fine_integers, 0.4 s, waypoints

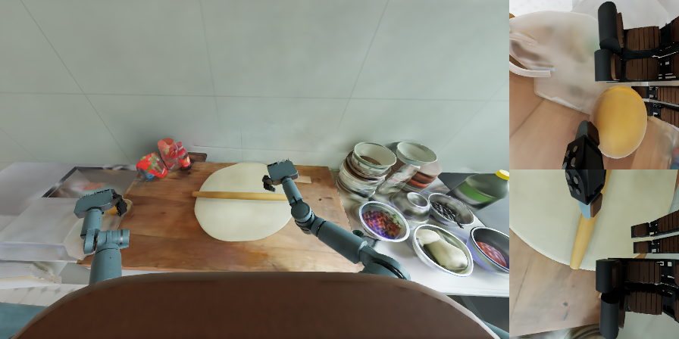R 591 -98 97, -4 -13 -99, -97 24 1, 69, tips -74 -66 114, -89 -143 119, -68 -160 116, -14 -82 62, 5 -92 53. L 486 617 37, -12 -3 -99, 57 82 -9, 74, tips -71 67 112, -91 158 115, -63 161 113, -12 82 61, 8 91 53. Base. Camera 60 2 717, 71 -1 -71, 0 -100 0
59143,-9762,9667,18640,-23864,1134,6870,-7431,-6560,11396,-8941,-14310,11888,-6849,-16009,11602,-1416,-8174,6190,539,-9199,5304,48632,61677,3724,-9175,-28952,949,7395,-7108,6722,11151,-9103,15847,11480,-6329,16131,11329,-1205,8227,6098,834,9137,5256,0,0,0

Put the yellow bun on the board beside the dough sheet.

59148,-9774,9670,18610,-23865,1149,7171,-7425,-6608,11364,-8922,-14274,11887,-6828,-15966,11605,-1416,-8164,6167,539,-9189,5276,48802,61688,8293,-9205,-29000,962,6935,-7095,6719,11150,-9102,15844,11481,-6336,16146,11328,-1205,8229,6101,834,9149,5288,0,1,3
